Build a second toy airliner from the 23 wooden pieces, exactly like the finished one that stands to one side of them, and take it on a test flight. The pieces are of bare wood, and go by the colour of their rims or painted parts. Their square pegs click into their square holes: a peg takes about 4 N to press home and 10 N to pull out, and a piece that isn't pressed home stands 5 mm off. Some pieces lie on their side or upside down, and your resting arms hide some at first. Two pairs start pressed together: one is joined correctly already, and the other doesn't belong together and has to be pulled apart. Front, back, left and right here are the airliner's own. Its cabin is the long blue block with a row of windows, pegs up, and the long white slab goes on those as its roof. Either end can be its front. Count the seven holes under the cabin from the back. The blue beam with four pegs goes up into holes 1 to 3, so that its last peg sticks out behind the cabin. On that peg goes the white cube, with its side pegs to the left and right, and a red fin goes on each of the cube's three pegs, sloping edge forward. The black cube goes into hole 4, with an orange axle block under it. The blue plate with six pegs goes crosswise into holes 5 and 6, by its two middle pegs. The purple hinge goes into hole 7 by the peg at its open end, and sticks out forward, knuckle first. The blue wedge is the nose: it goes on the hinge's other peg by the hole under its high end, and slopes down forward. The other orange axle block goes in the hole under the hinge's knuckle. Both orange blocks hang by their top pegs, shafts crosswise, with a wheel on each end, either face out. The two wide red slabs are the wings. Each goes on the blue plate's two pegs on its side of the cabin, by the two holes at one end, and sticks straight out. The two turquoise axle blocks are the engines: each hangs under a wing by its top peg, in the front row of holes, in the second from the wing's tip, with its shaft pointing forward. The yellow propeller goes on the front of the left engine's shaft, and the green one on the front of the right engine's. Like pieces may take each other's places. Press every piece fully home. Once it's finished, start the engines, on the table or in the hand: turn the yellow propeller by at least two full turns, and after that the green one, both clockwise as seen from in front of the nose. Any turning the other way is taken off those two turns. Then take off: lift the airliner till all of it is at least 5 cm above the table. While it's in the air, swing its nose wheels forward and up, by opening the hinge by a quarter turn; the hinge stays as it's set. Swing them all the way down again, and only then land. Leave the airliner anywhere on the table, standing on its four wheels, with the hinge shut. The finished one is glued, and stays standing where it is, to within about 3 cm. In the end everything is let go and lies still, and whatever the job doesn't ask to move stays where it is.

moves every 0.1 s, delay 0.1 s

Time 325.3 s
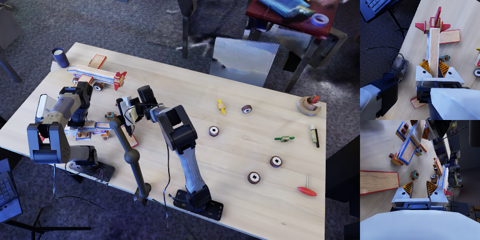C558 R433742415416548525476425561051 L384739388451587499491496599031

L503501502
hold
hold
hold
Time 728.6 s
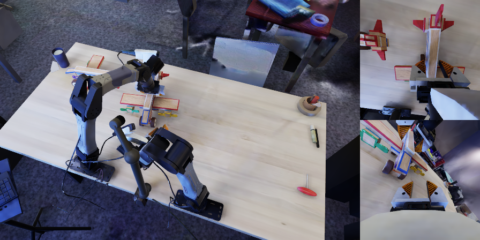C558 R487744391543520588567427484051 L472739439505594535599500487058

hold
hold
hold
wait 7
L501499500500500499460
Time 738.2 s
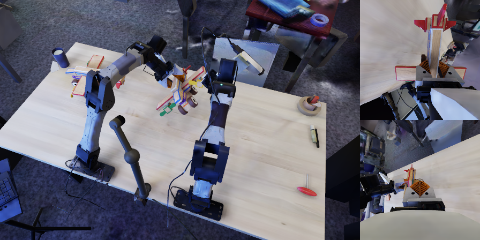C558 R538699421486564575577555468000 L507720438565576497573438528031

R494512487506496498500 L499502500
R488508489507496498500 L499502500
R481505493508497498500
R476504496507497498500
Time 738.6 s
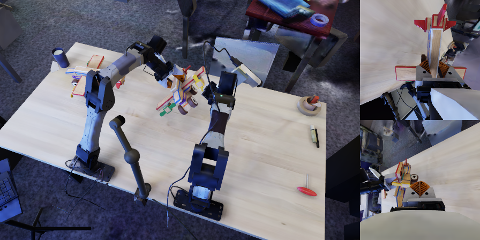C558 R538709415485565574577555468000 L507720438565576497573438528031

R469498501507498498500
R467493504506499499500
R470483508506501499500
R473479510506502499500
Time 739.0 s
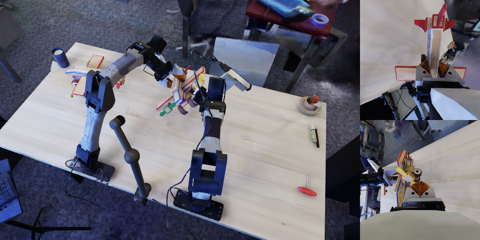C558 R527712414481565574579555472000 L507720438565576497573438528031

R479472512505503499500
R482464515505503499500
R487458518505502500500
R494462518502503500500
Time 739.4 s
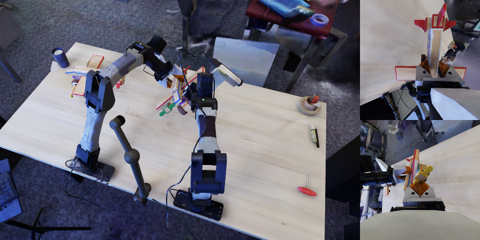C558 R518705417482561577579555474000 L507720438565576497574438527031

R505470515499503499500
R511475512498502499500
R519479508
R525482505
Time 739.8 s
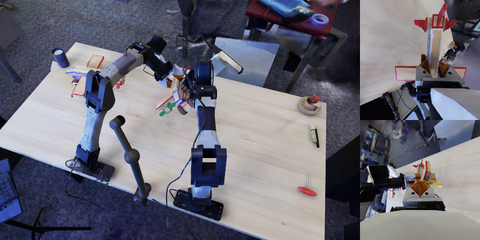C558 R518694423483559579579556475000 L507720438565576497574438528031

R531488502
R531493499
R528502495498497499500
R526507492498496499500
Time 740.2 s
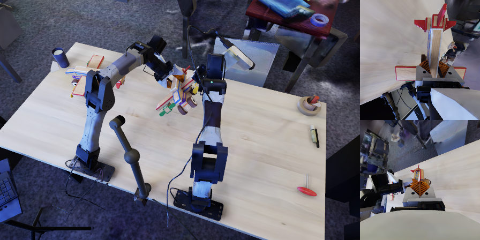C558 R529691425486560579578556471000 L507720438565576497574439528031

R521514490499496499500
R517522488499496500500
R509529485499496500500
R503524484502496500500
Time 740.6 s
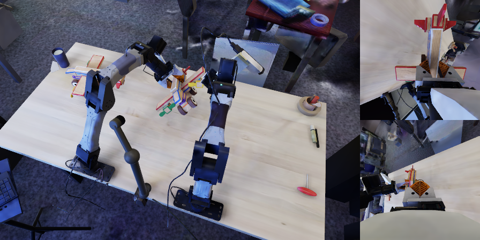C558 R538698421486563576578555468000 L507721438565576497574439528031

R494514486505496498500
R488507489508496498500
R481503493508497498500
R476503496507497498500
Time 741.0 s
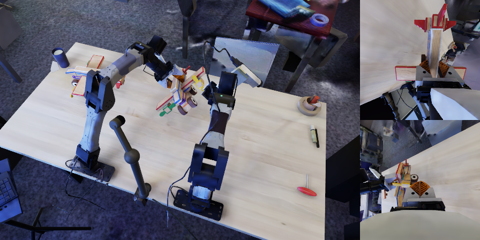C558 R538709415485565574577555468000 L507721438565576497574438528031

R469498501506498498500
R467493504506499498500
R468484508507500499500
R472478510507502499500
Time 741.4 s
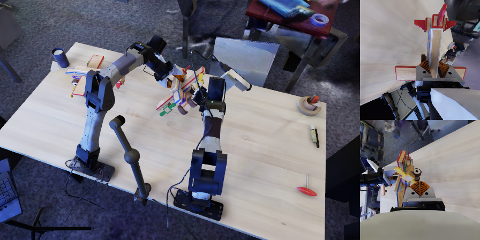C558 R527712414482565574579554472000 L507720438565576498573438528031

R479472513506503499500
R483466515505504499500
R488459518504502500500
R495461518502503500500
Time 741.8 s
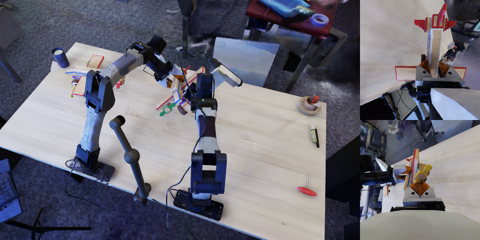C558 R518706417482562577579555474000 L507720438565576498574438528031

R506468515
R511474511498502499500
R518479508497501499500
R524482506
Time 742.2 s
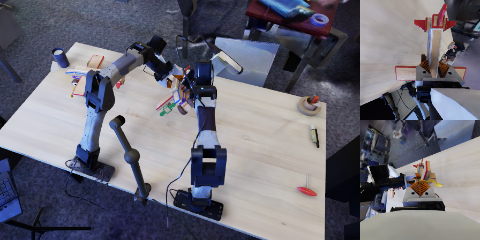C558 R518694423483559579579556475000 L507720438565576498574438528031

R531489502
R531494498
R529503494498497499500
R526508492499496499500
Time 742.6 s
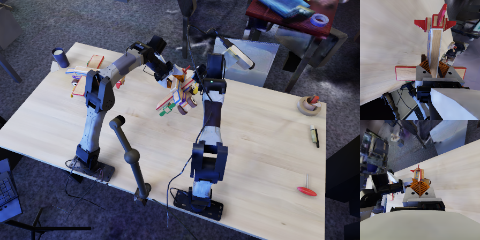C558 R529691425486560578578555471000 L507721438565576497574438528031

R520512491500496500500
R514518490499496500500
R508516490500496500500
R502502494503496499500
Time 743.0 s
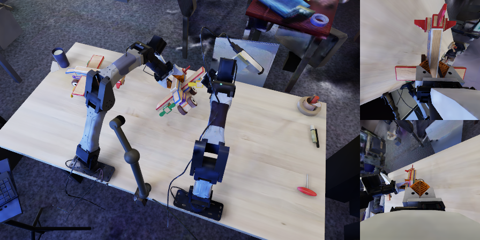C558 R537697422486564576577555468000 L507721438565576497574439528031

R500495495505496498500
R499492496506497498500
R500494495506497498500
R500497495505498498500
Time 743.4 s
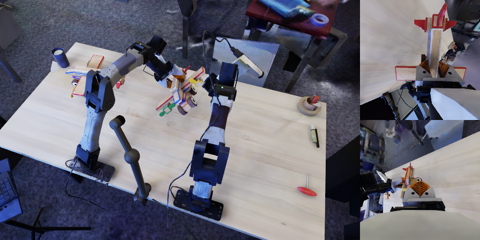C558 R538701420485564575578555469000 L507721438565576497574439528031

R500498495504498499500
R500497496504498499500
R501496496504498499500
R501493497505498498500
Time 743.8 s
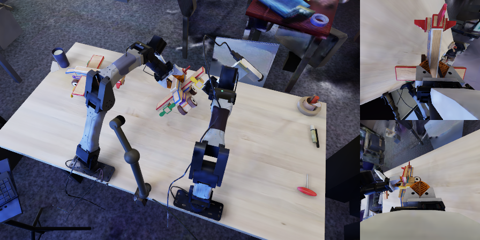C558 R538703419484564575578555469000 L507721438565576497574438528031

R500491498505498498500
R499490499505498498500
R499489499504498499500
R499490499504498499500
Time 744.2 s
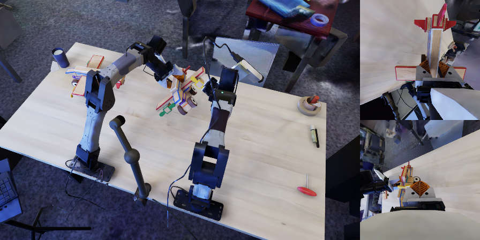C558 R538704418485563576578555470000 L507721438565576497574438528031

R499491499503498499500
R500494500
hold
hold
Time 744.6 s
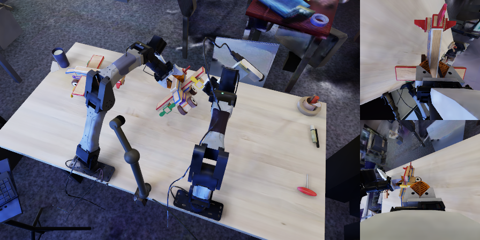C558 R538701418484561577579555473000 L507721438565576497574438528031

hold
hold
R495511496
R490521493
R482525490
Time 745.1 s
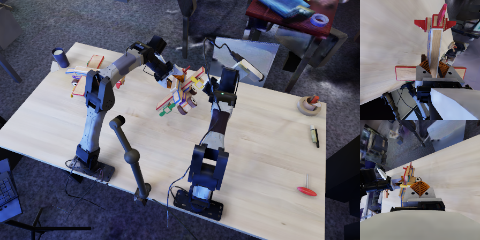C558 R538703418484561578579555474000 L507721438565576497574438528031

R477521493
R470509499
R469501503503503500500
R470493507503504500500
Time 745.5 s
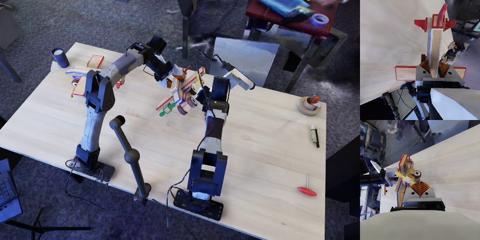C558 R530710414481563576580555474000 L507721438565576497574438528031

R473488509502505500500
R479482512501505500500
R483475515501505500500
R492468519501505500500
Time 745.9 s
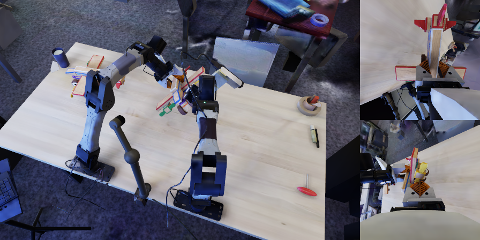C558 R519707416480561577580556476000 L507721438565576497574438528031

R497472519499505500500
R506479516496505500500
R511483513495504500500
R519487509494503500500
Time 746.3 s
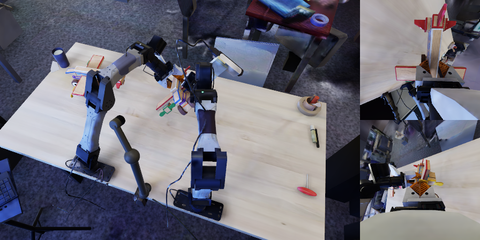C558 R518695422481557580579557478000 L507721438565576497574439529031

R524490506494503500500
R531498502494502500500
R531504500494500500500
R529513496494499500500
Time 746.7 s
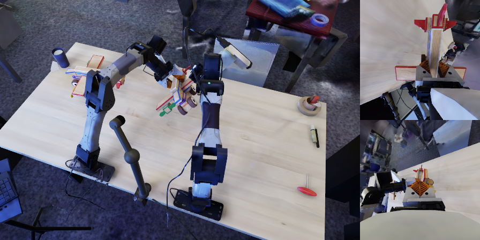C558 R526688425485557580578557475000 L507721438565576497574439529031

R526517494495498500500
R520523491496498500500
R517530488496497500500
R509536485497497500500
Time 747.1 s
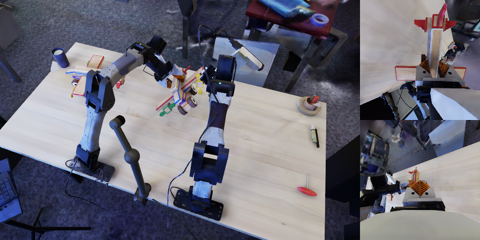C558 R536692423486560579578556472000 L507721438565576497574439529031

R503530485
R494521487503498499500
R488516491504498499500
R481513494504499499500
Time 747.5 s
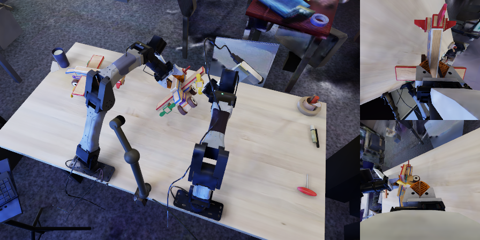C558 R538705416484564575578555470000 L507721438565576497574439529031

R476513497504500499500
R469508500
R469502503
R472493507502503500500
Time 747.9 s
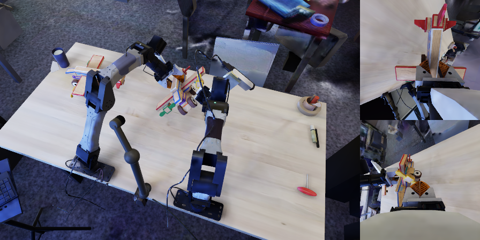C558 R529710414481562576579555474000 L507721438565576497574439529031

R474488510502504500500
R479482512501505500500
R482474516501505500500
R491467519501505500500
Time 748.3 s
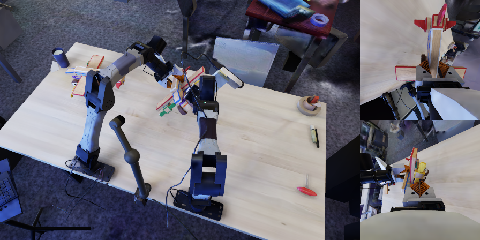C558 R519708416480561577579556476000 L507721438565576497574439529031

R497471519499505500500
R506479515496505499500
R511484513495504499500
R518488509494503500500
